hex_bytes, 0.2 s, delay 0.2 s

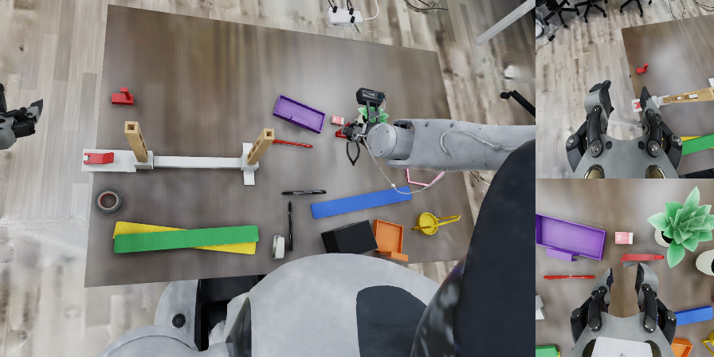R 471 789 381, 2 86 50, 100 1 -5, 41. L -300 605 275, 10 56 82, 99 0 -12, 47. Camera 875, 25 94 25, 97 -26 0

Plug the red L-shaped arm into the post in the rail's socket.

8037FD8A2800800800AA78008008008008008009C5
